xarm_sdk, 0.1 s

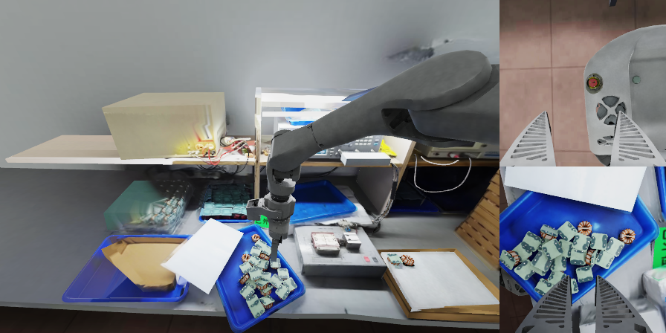R 501 -59 82, 0 0 -100, 98 -20 0, 43. L 88 273 -229, 10 5 -99, -7 -100 -6, 119. Base. Camera 47 25 675, 87 0 -49, 0 -100 0
right.set_servo_cartesian([500.6, -59.2, 82.4, 179.8, 0.1, 78.4])
right.set_gripper_position(307)
left.set_servo_cartesian([87.8, 272.8, -229.5, -176.5, -5.5, -4.2])
left.set_gripper_position(843)
base.move(0.0, 0.0, 0.0)

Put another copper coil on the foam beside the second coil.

right.set_servo_cartesian([500.3, -58.5, 80.6, 179.8, 0.1, 78.4])
right.set_gripper_position(317)
left.set_servo_cartesian([87.8, 272.7, -229.5, -176.6, -5.6, -4.2])
base.move(0.0, -0.1, 0.0)
